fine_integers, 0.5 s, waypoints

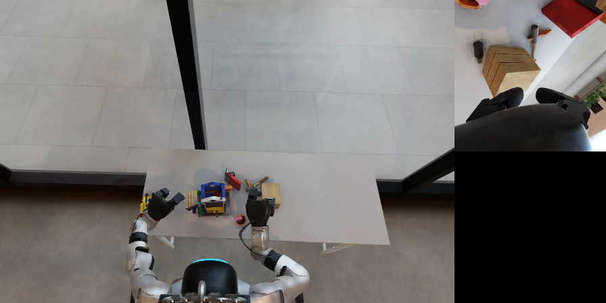R 339 -173 125, 68 -32 -66, 72 46 52, 17, tips -20 76 127, -19 98 122, -51 43 53. L 342 134 103, 55 -61 -57, 17 -58 79, 25, tips 20 65 126, 15 92 124, 47 33 51. Camera 31 -30 1110, 45 -1 -89, 0 -100 2
33894,-17321,12537,13055,18959,1656,1699,-1967,7609,12743,-1949,9800,12170,-5069,4271,5324,34236,13414,10318,21706,5134,5608,2509,1958,6491,12575,1538,9183,12413,4716,3316,5075

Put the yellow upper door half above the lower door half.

35935,-17028,11892,13039,18876,1698,2217,-1967,7612,12742,-1948,9798,12169,-5068,4272,5321,34226,13390,10302,21709,5128,5585,2945,1955,6530,12567,1532,9165,12407,4716,3316,5073
